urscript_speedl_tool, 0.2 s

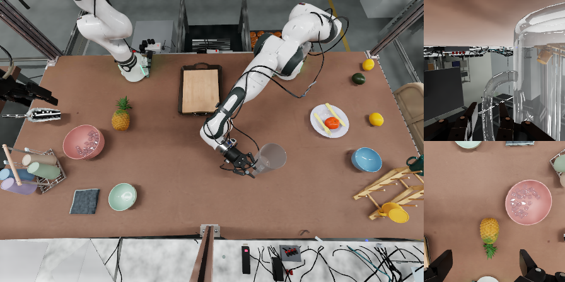R -584 475 305, 0 99 11, -100 0 -3, 89. L 198 814 112, 73 0 -68, 68 -7 73, 32. Camera 930, -2 94 33, 100 2 0

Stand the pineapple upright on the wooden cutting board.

speedl(in_tool([-0.029, -0.006, 0.049, 0.00, 0.01, 0.01]), a=5) # right
rq_move(0) # right
speedl(in_tool([0.000, 0.000, -0.047, 0.00, 0.00, 0.00]), a=5) # left
rq_move(165) # left
